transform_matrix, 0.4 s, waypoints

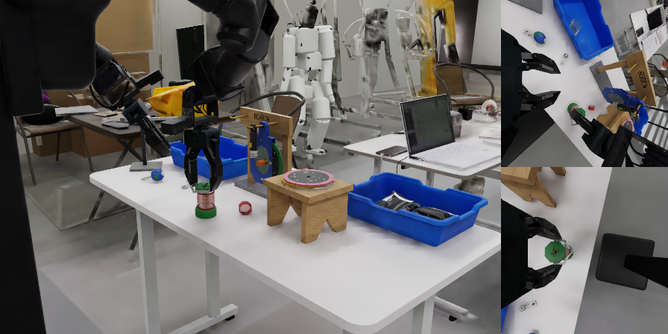R 327 -9 87, 0 -1 -100, -21 98 -1, 66. L 323 167 158, 46 -32 -83, -57 -82 0, 46. Camera -436 -1059 540, 64 71 -30, 75 -67 -1
right matrix: -0.978 -0.208 0.000 0.327 -0.208 0.978 -0.011 -0.009 0.002 -0.011 -1.000 0.087; gripper: 0.066
left matrix: 0.683 -0.570 0.457 0.323 -0.473 -0.822 -0.319 0.167 0.557 0.002 -0.831 0.158; gripper: 0.046

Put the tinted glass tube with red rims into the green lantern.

right matrix: -0.976 -0.216 -0.002 0.325 -0.216 0.976 -0.012 -0.009 0.005 -0.011 -1.000 0.077; gripper: 0.024
left matrix: 0.682 -0.572 0.456 0.323 -0.474 -0.820 -0.319 0.167 0.557 0.002 -0.831 0.158
